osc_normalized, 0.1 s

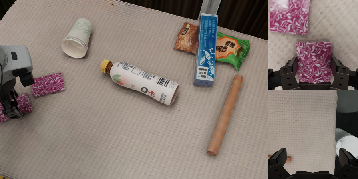R 325 -245 290, -2 -1 -100, -100 -2 2, 85. L 348 427 21, -2 1 -100, -70 -71 1, 53. Camera 151 7 751, 43 18 -88, 40 -92 0

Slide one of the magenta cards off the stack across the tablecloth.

[0.000, 0.000, 0.000, 0.000, 0.000, 0.000, -1.00, 0.000, 0.000, 0.000, 0.000, 0.000, 0.000, 0.07]
